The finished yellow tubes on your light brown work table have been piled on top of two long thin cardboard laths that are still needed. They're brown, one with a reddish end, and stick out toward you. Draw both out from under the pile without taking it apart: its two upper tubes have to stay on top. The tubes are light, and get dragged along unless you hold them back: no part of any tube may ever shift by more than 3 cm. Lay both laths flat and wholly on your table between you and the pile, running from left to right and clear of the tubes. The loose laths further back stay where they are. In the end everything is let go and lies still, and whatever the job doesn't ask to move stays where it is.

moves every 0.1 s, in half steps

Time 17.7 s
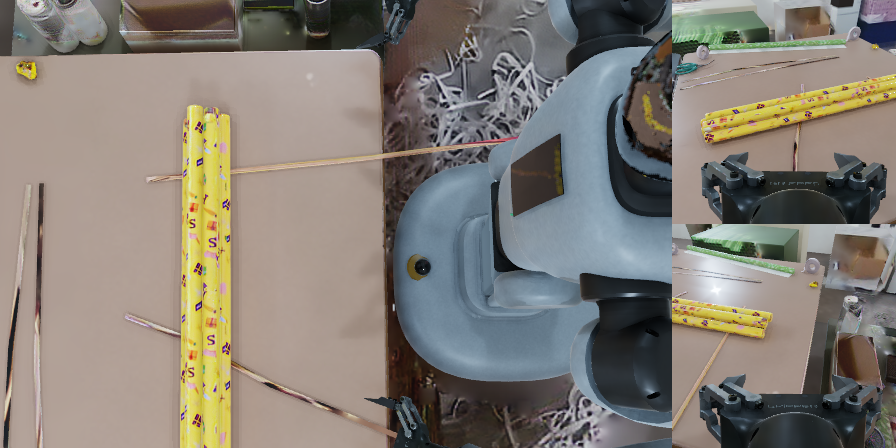C580 R506802392418554480475498597102e653762385 L509801224420555524530502595102e658752220

R491506475500502496500 L496506501499500494460
R482512449501502492500 L489514505497500490460
R473506426499500494500e478512528 L483512510495502489460
R471506424499502494500e477492568 L485514510496502487460e467488427
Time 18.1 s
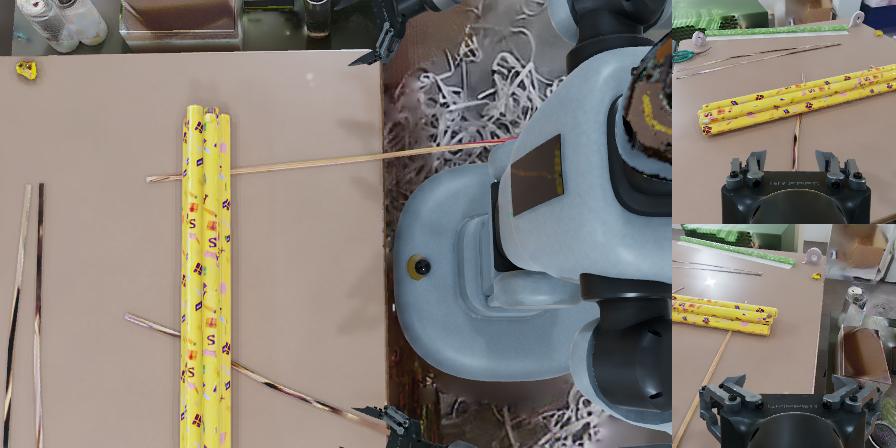C580 R502805383421559483479499598102e650763390 L507803224424561523530502595054e654753214

R476508420499500492500 L483514508496502487460e461466408
R487504444501496494500 L495514507495502489472
R491512444501496492500 L495514505497502490488
R481514439499502492500 L489514507498502488500e447424395
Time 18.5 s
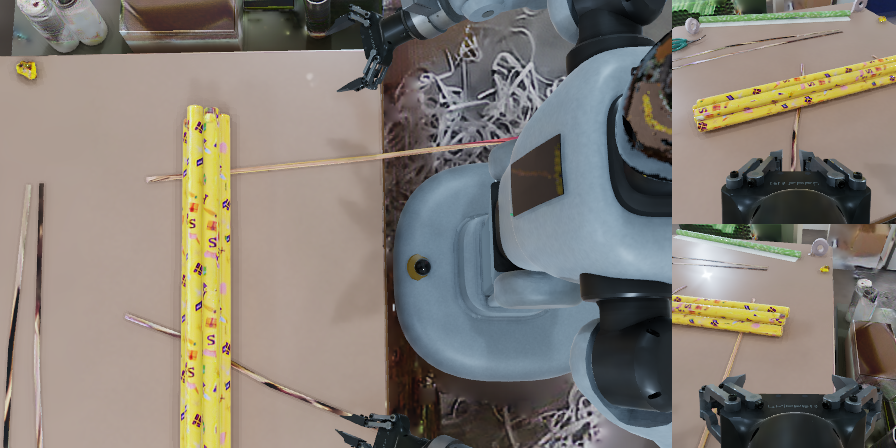C580 R498807372424563485481501598102e641757411 L505805226429567522531501595021e647746198

R477512423501498492500 L489520505494502485500e429414386
R487506446e416490574 L496516503495502489500
R485506446500498496500e413506554 L496514503495502491500
R479512439501500492500 L492518503496500487500e431448437
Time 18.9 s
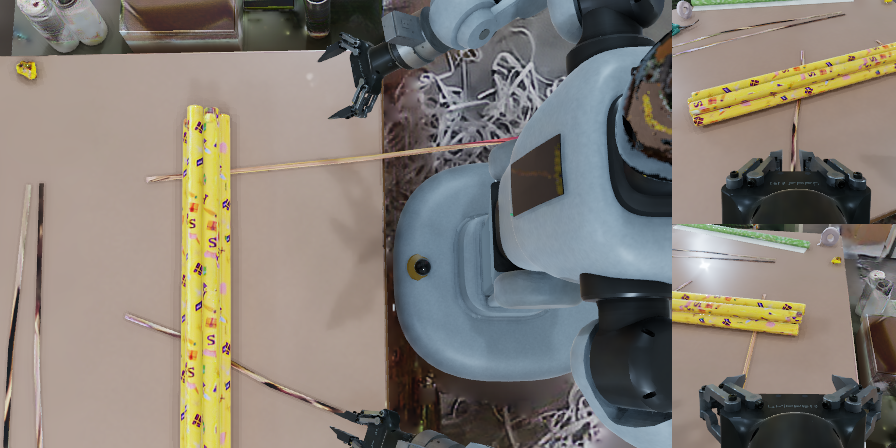C580 R495809361427567486482502598102e622757425 L503808227435573520531502595020e635735183

R473510426501500492500 L489520505496502485500e412438429
R482506453e408518525 L492514499495502489500
R482506451500498496500e414522509 L492514499495500491500
R479514445501502492500 L490516503496500487500e428466463
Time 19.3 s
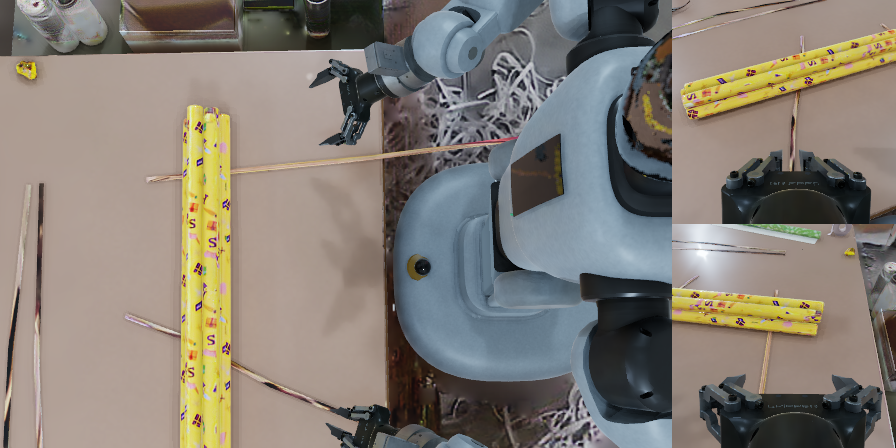C580 R492811352430570487483502599102e605763429 L502811227441578519532502595020e624727174

R471510428499502492500 L485516506496502485500e410454459
R480506451e417524490 L490512499495502491500
R478504453500500496500e426526479 L490512499495500491500
R477514445501502492500 L492518503496500487500
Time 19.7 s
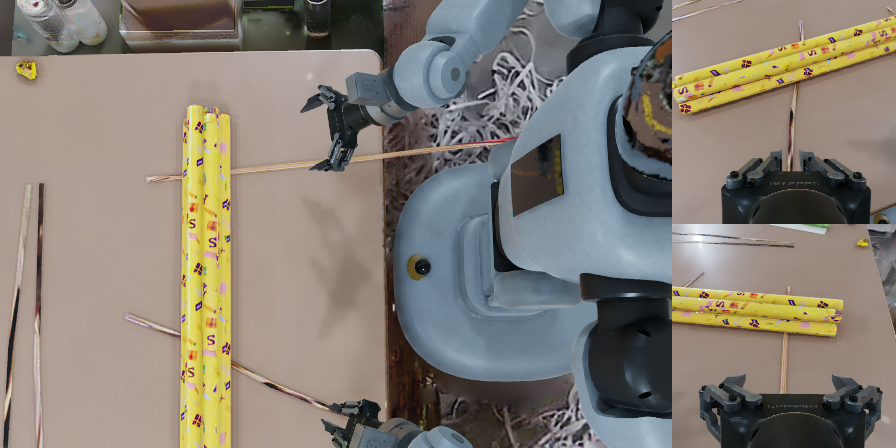C580 R489813342433574489486502599102e588772423 L500814228448584517532501595020e609721167

R471512428499502492500 L483516504494502487500e414458479
R481510455e433518472 L490512499497500492500e443466487
R480508453500502496500 L490512499497502492500
R476514447501504492500 L492518501496500487500
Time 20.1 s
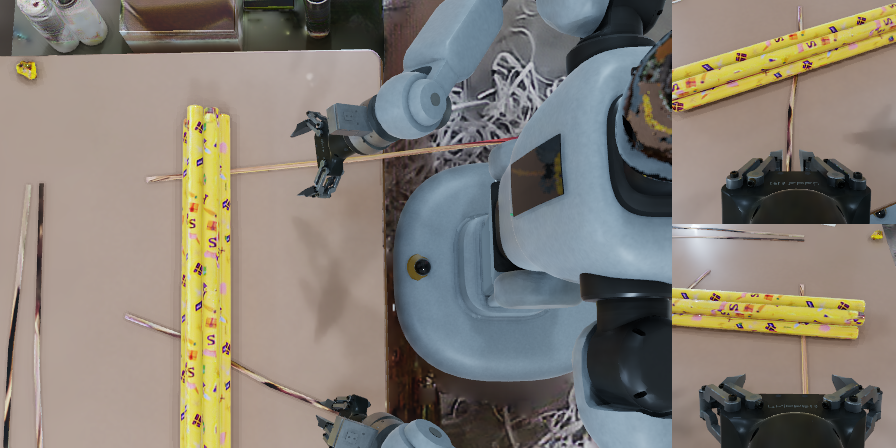C580 R484816329437577490488503599102e573781412 L498817229456588515533500594020e594714164

R475514426497502490500e423526436 L484516502494500487500
R481508455e432498477 L488510501495500491500
R479508459502502496500 L488510499495502491500
R479514445503504492500 L488516501496502487500
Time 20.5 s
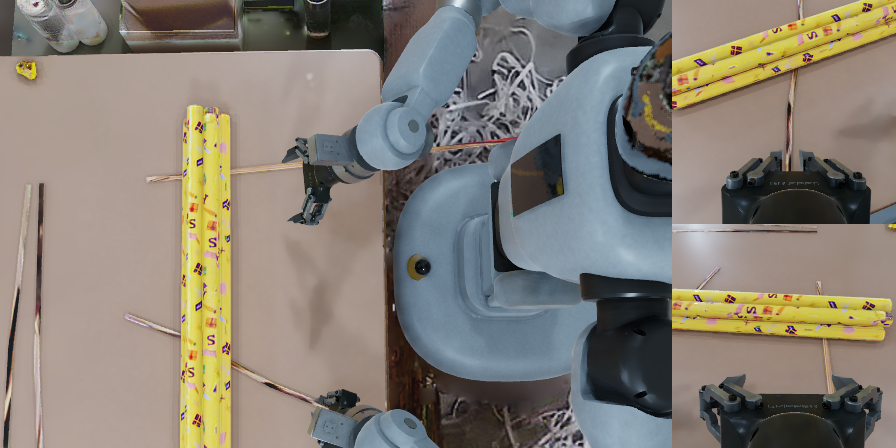C580 R481818317442581490490505599102e559782404 L496819231463592513534500594020e582710164

R475516426499502492500e337420498 L482516500496500487500
R469504470e382428506 L488510497497500494500
R474506469504502497500 L488512497495500491500
R478516447501504490500 L490518503496500487500
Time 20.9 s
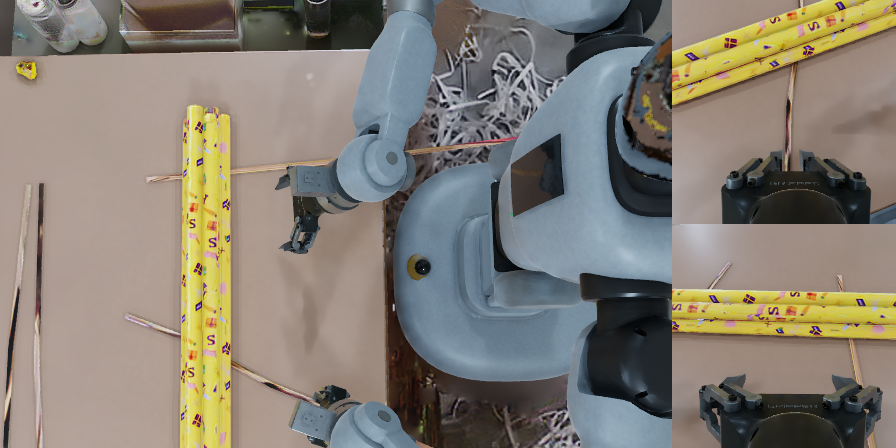C580 R477821307446584491492505600102e536771401 L494822231471595511535500594020e570707166

R468512434501502492500 L480516500494502487500
R477508461e442466465 L490512497495500491500
R479512461502504496500e448470461 L486512496495500491500
R474516448503504494500 L490520501496500487500
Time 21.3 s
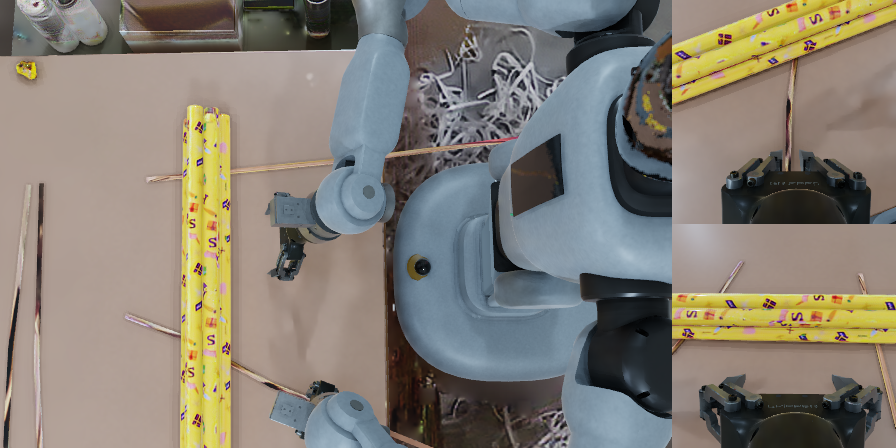C580 R473823296450586493494505600102e525766392 L492825232478597508535500594020e558701170

R472520434501502492500 L484520500496500487500e421454538
R481514461e465474461 L492516497497500492500e443454533
R478516463500502496500e462468463 L487514492495500493500
R469522454502502498500 L490522499494500487500
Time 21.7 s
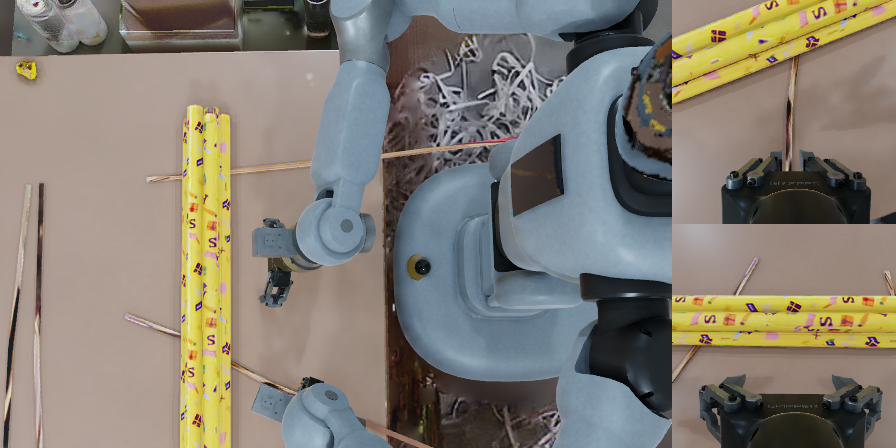C580 R469826286453588493495505600102e518762381 L491828233486599506535500594020e546694177

R473526444502504496500 L488524501494500487500e429470552
R482520464e473474458 L488518499497500492500e446466546
R483518472e471466472 L491518491497500494500
R476518479 L495520493497500494500
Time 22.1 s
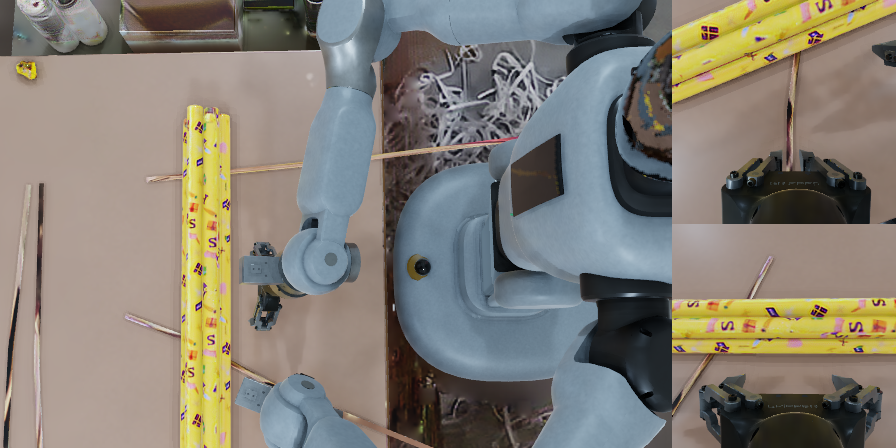C580 R465830277454589494496505600102e513759372 L489832233492600504536499593020e535690185

R483520478 L498520498497500494500e459480541
R488518482 L498516500e458470547
R490514485e482476484 L495510493496500498500
R494512487e480470485 L499510494
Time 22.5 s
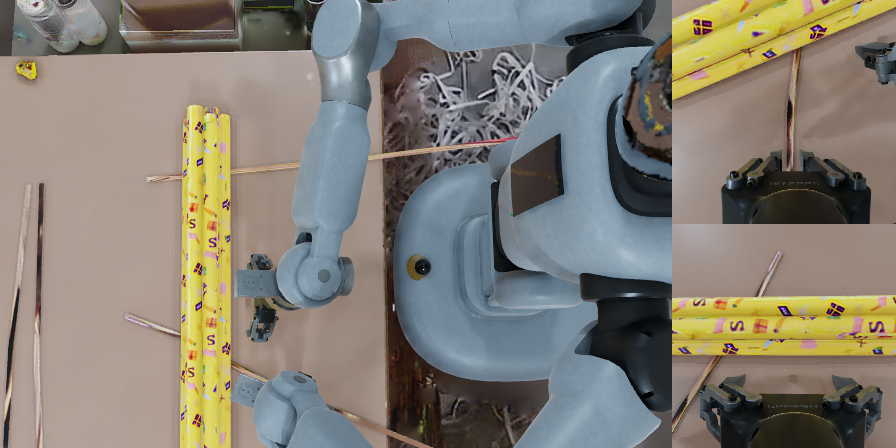C580 R464834273455589494497505600102e512757368 L489835233495600502536500593020e528686192

R487504492 L498508498498500498500
R491508493 L500508500e470474545
R495508493 L500508502500500496500e465466554
R495508493e489480491 L497504494
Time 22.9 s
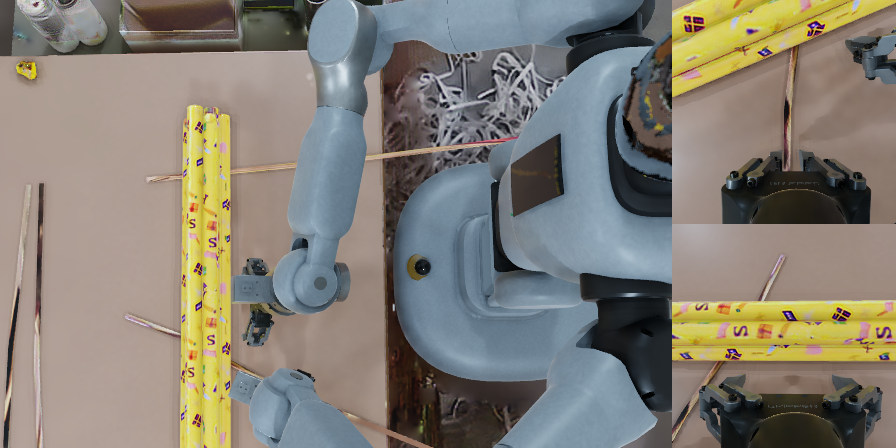C580 R462835271455589494497505600102e510755365 L489836233498600502536499593020e524683199

R495508491500500498500e487478490 L495506491
R490502497 L498504498e479482536
R494500501 Le482482534
L499498496
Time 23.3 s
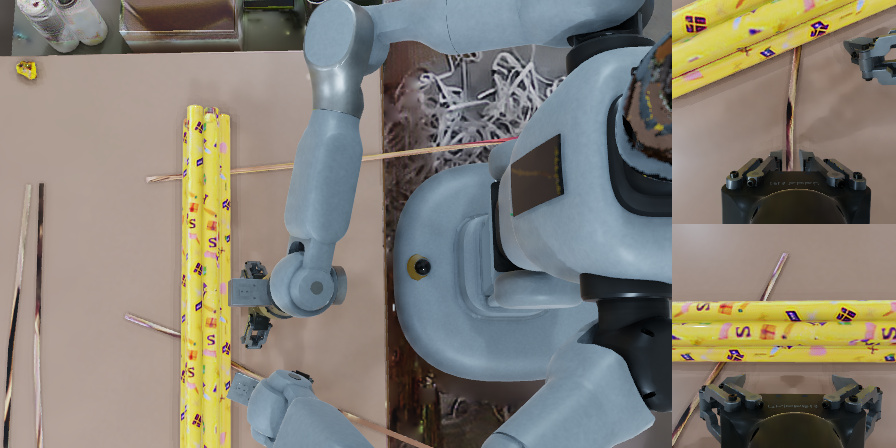C580 R462836271455589495497504600102e509753364 L489837233498600502536499593020e521681203

hold
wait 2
R496502500 L500502500
R492504499 L500504500
R488506501 L500506500e484490530
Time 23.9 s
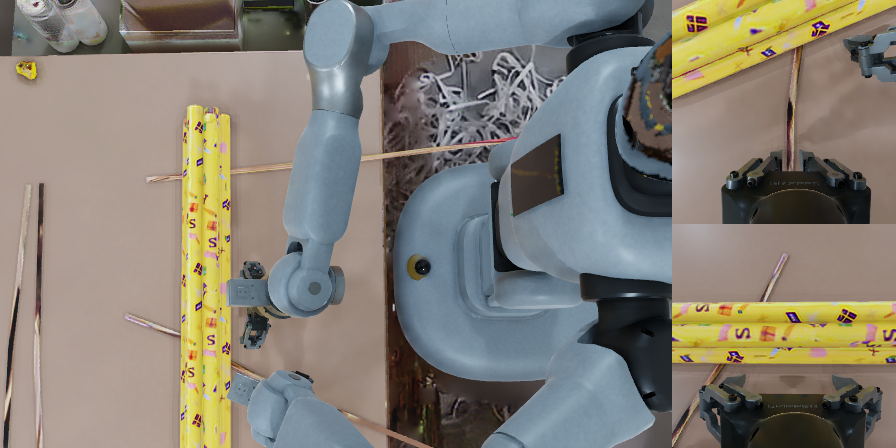C580 R461836271455589494497504600102e509753364 L489838233498600502536499593020e521681203

R488506501 L502508500e479488538
R490504501 L498504498
R494506499e493486495 L498506498
R498510500e493486495 L498510500
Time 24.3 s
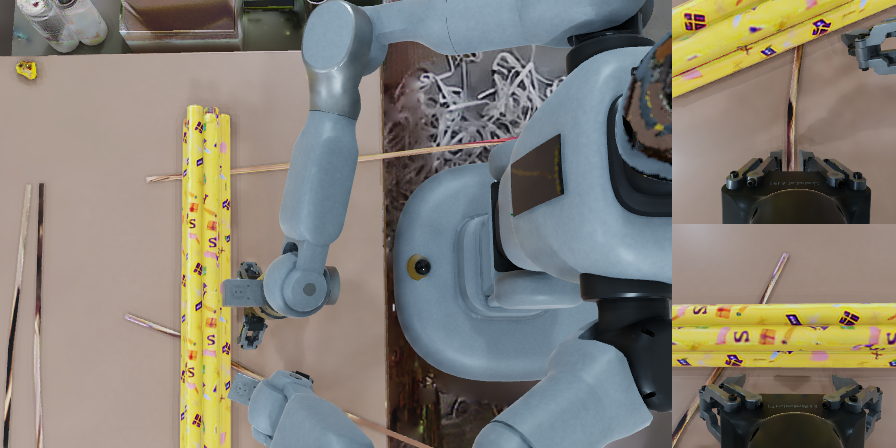C580 R459838270455589494497505600102e508752363 L489839233497600502536499593020e518679208

R496506501 L502510500e484496528
R500508500 L500510502e482494534
R500510500 L498510498
R500508500 L498508498
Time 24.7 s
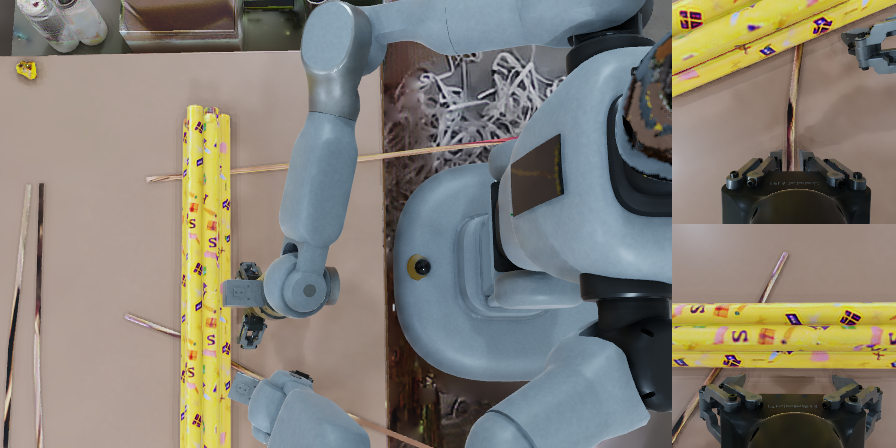C580 R459839271455589495497504600102e508751363 L489840233497600502536499593020e516679212

R500510500 L502510500
R500510500 L502512500e488504519
R502510500 L502510500e487500523
R500500500 L500500500
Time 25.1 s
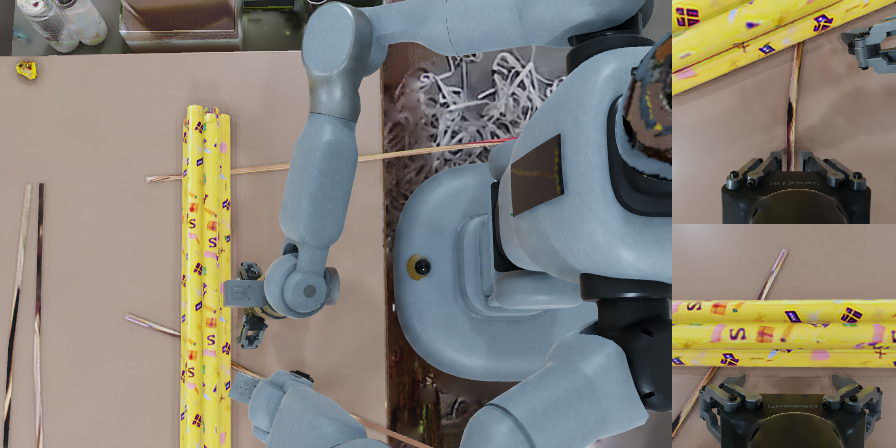C580 R459840271455589495497504600102e508752363 L489841233498600502536499593020e515679214

R500500500
hold
hold
R498500500 L500504500500500500485
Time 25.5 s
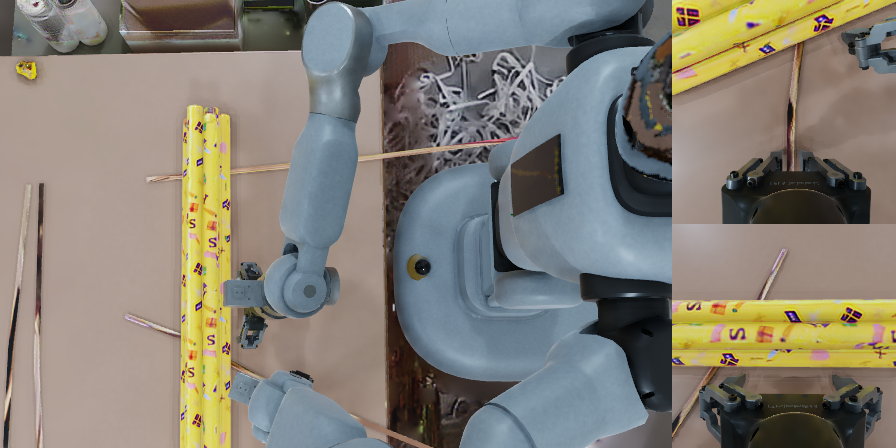C580 R459840271455589495497504600102e508752363 L489841233498600502536499593017e515679215

R494500499 L500506500500500500485
R494500499 L502504500500500500491
hold
hold
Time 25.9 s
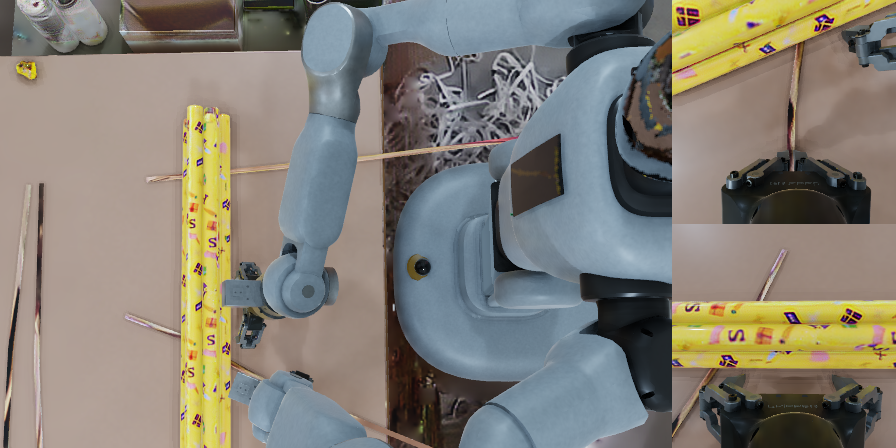C580 R459841271455589495497504600102e508752362 L489842233497600502536499593006e515679215

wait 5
R494500499 L508500501
R488498501 L516496502
R492498501 L542496503
L560498501
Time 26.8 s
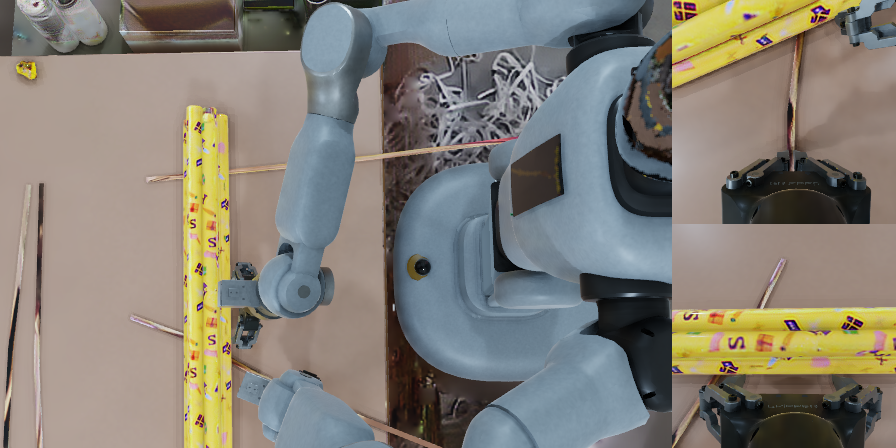C580 R457840271455589495497504600102e508751362 L493841233496600502536500593006e516678214

L572500503
L570500505
L546500504
L538500503
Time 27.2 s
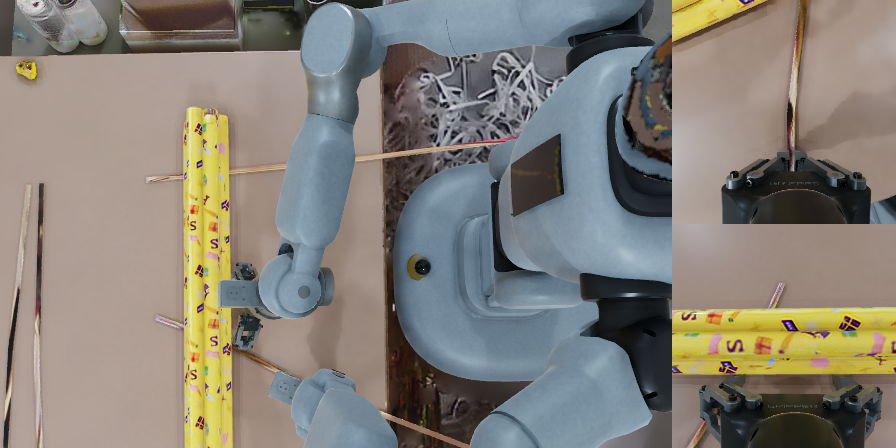C580 R457840270455589495497504600102e508751362 L504841234497600502535499593006e518676211

L536500502
L540500503
L532500502e510502483
L526500501e508502483
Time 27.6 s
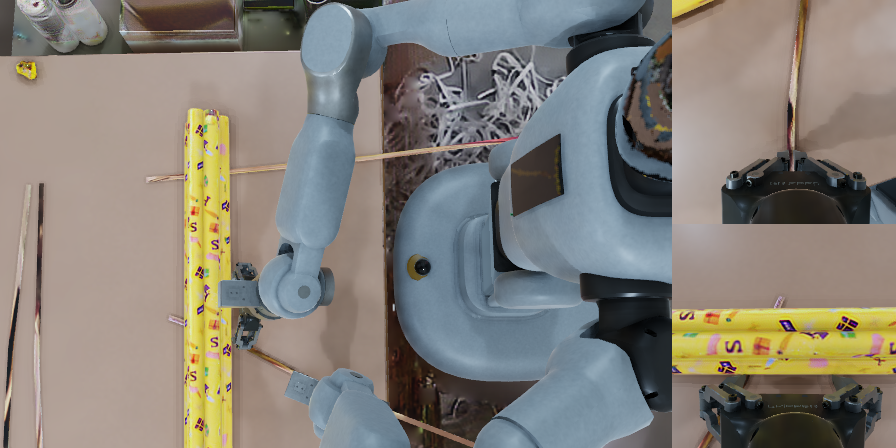C580 R457840270455589495497504600102e508751362 L510841234497600502535500594006e519676209

L522500503
L518498502
L516498500
L516500500
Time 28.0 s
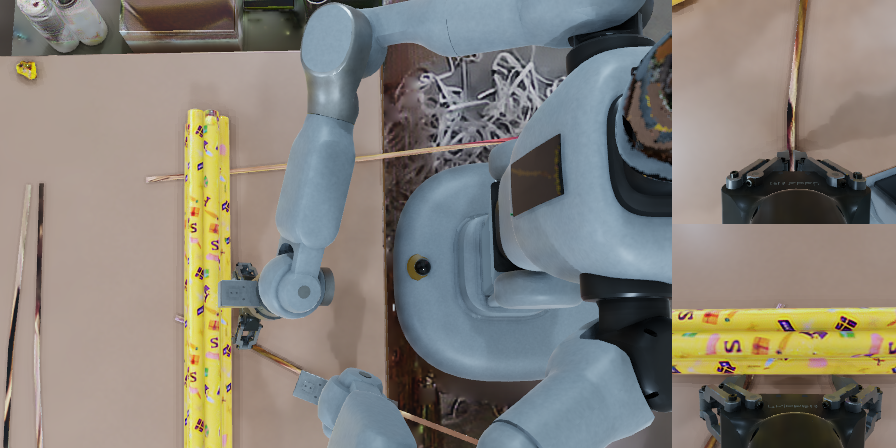C580 R457840270455589495497504600102e508751362 L512841234497600502535499593006e520676208

Re494490499 L516500502
Re494490499 L516500502
L512500499
L508500499
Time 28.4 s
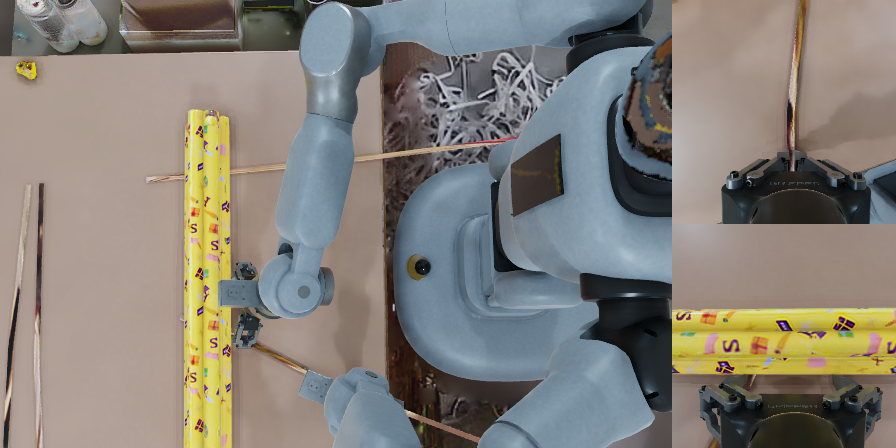C580 R457840271455589495497504600102e507750362 L514841234497600502536499593006e520676208

L504500500
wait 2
L510500499
L518500500
L542500501
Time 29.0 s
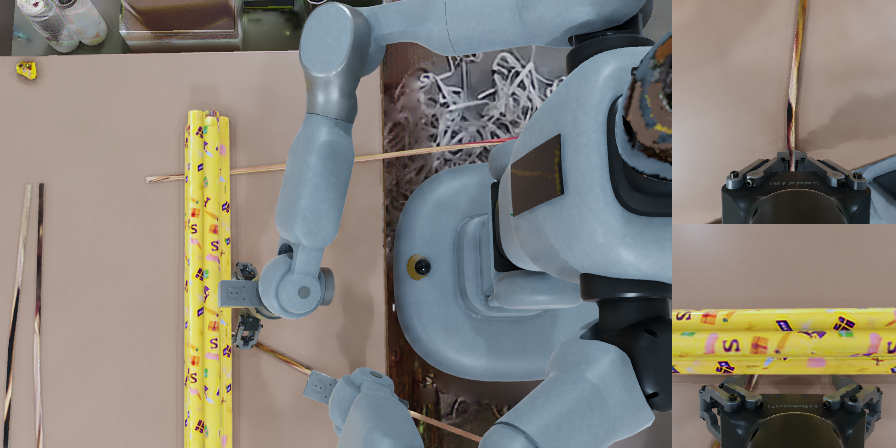C580 R457840271455589495497504600102e507750362 L517841234497600502536500593006e520676207

L562500504
L574500505
L574500505
L574500503e514514471
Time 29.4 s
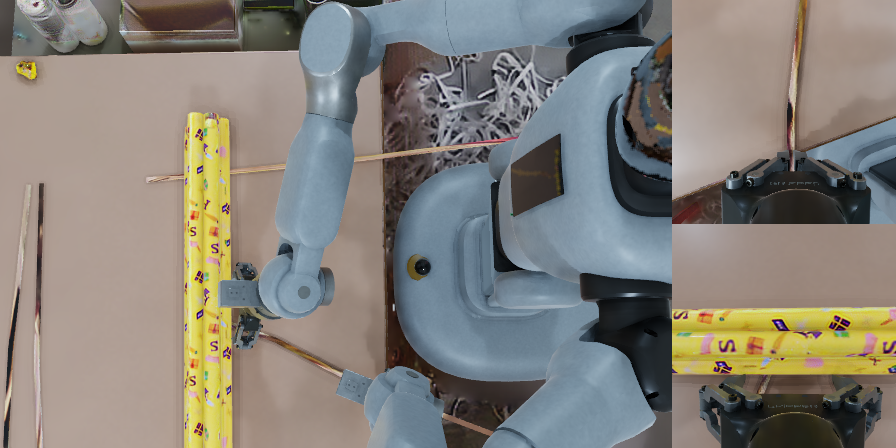C580 R457840271455589495497504600102e507750362 L529841234496600501536500593006e522677204

L576500503e514518469
L570500505
L560500505
R506474513 L535494506498508498500
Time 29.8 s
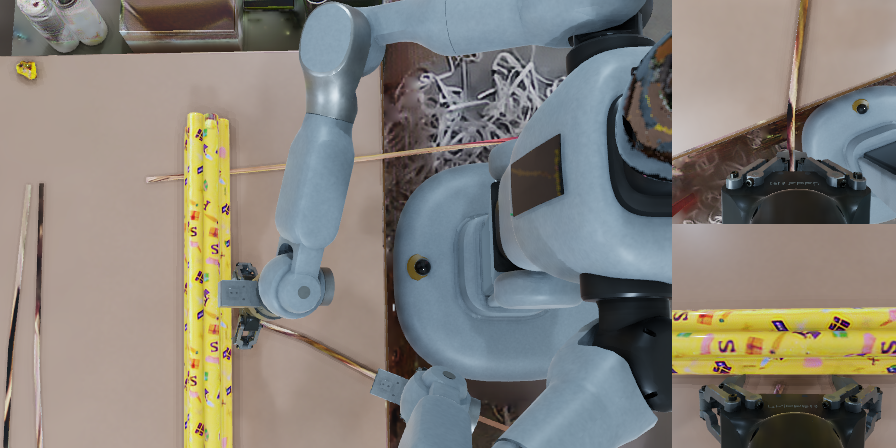C580 R457840271455589495497504600102e507750363 L541841235497600501536500593006e523679201

R513448524 L515488508499516496500
R510458513 L501492506500512498500e500492504
R518462516 L488488517500516500500e499490510
R530456532500498496500 L483482526500524500500
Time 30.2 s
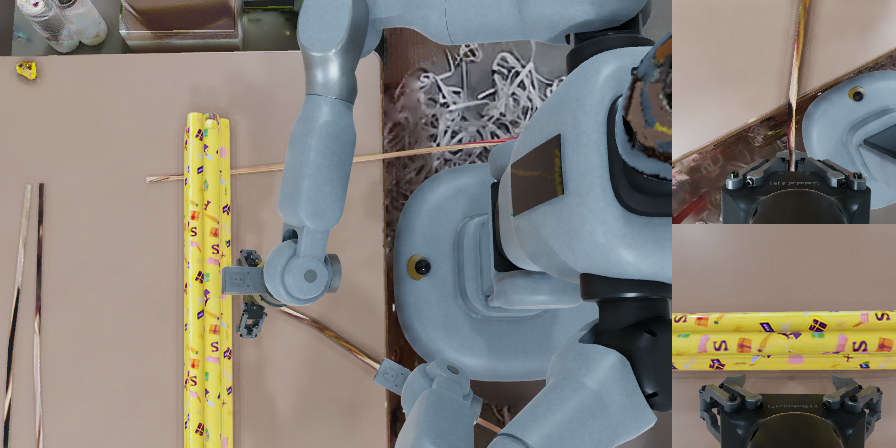C580 R460832277456590496497504600102e506746369 L542838237499600501547500588006e522677204

R525454529 L478484528502524502500
R528462532499496496500e493466541 L472488533500524502500
R543472544501496492500e494462552 L461486541500528500500
R531476542 L459488539502524500500
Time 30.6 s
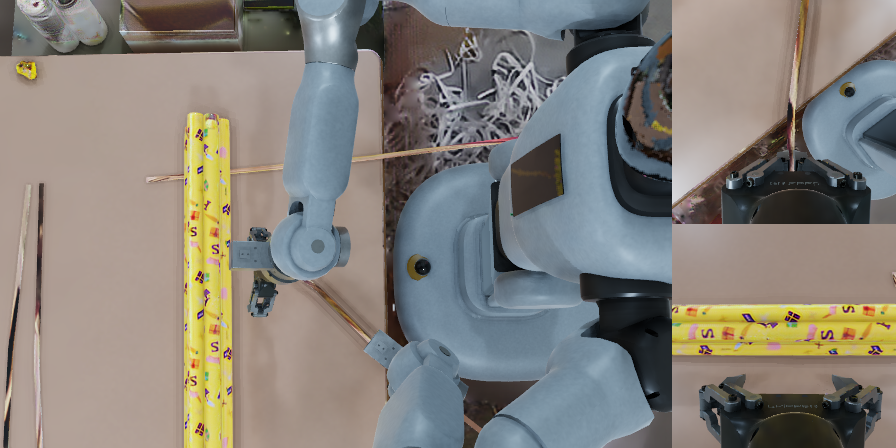C580 R466825285459591495496503600102e505741378 L536836244500600502563499578006e519674211

R534488538500496496460 L451494538500522502500
R543498544501496492460 L446498544500524502500
R542500550501496490460e501464544 L441500551502524502500e482502532
R541500543501496492460e499456540 L442500547500522500500e484506528
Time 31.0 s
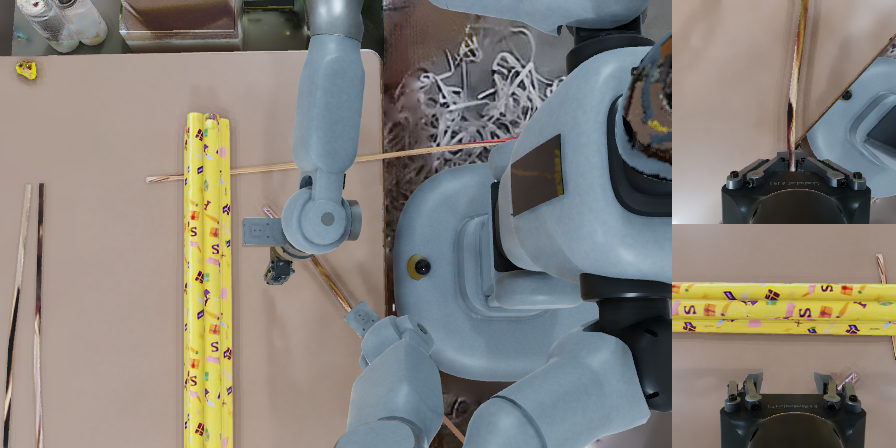C580 R474824294464593495494503600057e506737387 L526835252500600502575499566006e516673219

R534498549503496494460 L438500549500520500500
R543502546503496492470 L436502548500520502500
R529500530501498494484 L458502531500512502500
R529500528501498494494e501468522 L458502531502512502500
